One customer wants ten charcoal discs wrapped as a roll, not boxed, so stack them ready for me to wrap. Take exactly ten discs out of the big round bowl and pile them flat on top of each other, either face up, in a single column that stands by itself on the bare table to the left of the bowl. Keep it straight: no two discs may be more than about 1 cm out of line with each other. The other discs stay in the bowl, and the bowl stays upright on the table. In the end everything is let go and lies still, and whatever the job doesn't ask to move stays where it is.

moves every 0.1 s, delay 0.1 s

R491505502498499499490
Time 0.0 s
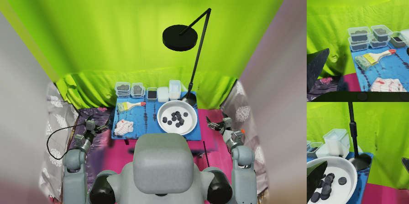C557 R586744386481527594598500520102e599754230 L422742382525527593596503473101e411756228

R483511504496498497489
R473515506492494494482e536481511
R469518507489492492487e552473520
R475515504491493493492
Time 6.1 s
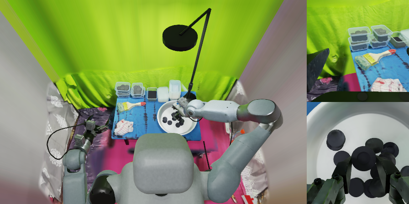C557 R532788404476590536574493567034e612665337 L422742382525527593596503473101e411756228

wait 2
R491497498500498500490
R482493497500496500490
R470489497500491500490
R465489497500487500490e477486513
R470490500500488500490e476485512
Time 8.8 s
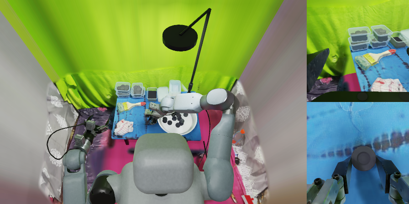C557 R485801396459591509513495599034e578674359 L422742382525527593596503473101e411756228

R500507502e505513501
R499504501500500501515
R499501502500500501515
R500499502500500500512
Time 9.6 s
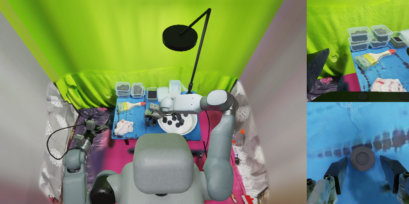C557 R485803396459591509512495599048e579676359 L422742382525527593596503473101e411756228

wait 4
R503490500
R506480499
R517464501
R526455501500500501500
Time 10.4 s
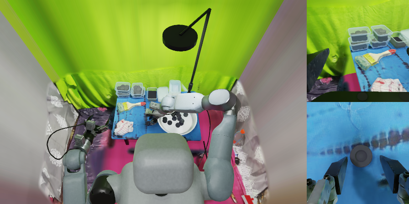C557 R488795396459591509512496599048e583672357 L422742382525527593596503473101e411756228

R533464505e532479480
R535479504500499501500e529489483
R534488502
R525491503
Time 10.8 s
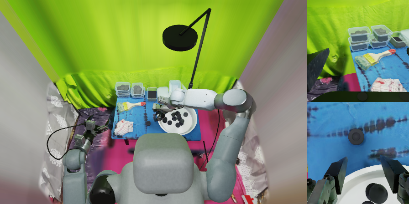C557 R502784398458590508511496599048e593666351 L422742382525527593596503473101e411756228

R526498504
R527504503500499501500
R530506504
R524505504
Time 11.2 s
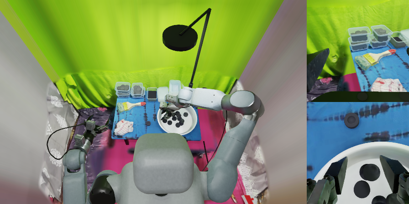C557 R512785399457590508510496599048e599665347 L422742382525527593596503473101e411756228

R519504503
R511502502e509506496
R508504502e507507498
R505506501
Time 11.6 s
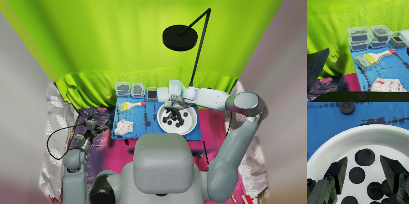C557 R517786401457590508510496599048e602666346 L422742382525527593596503473101e411756228

R506507501
R507507501
R507506501
R506506501
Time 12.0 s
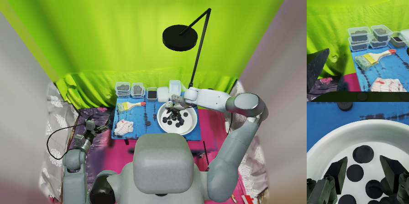C557 R519788401457590508510496599048e603668346 L422742382525527593596503473101e411756228

R506506501
R505505500
R503503500
hold
